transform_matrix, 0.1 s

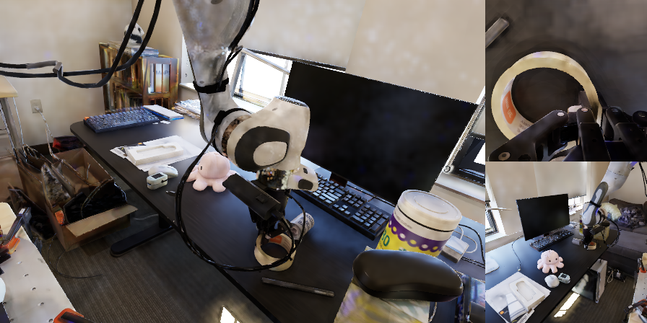R 512 -204 23, 0 0 -100, 17 98 0, 11. Camera 60 -447 474, 72 54 -44, 64 -76 13
matrix: -0.985 0.174 -0.001 0.512 0.174 0.985 0.000 -0.204 0.001 0.000 -1.000 0.023; gripper: 0.011

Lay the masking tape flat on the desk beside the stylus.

matrix: -0.985 0.174 0.000 0.511 0.174 0.985 0.002 -0.203 0.001 0.002 -1.000 0.023; gripper: 0.000
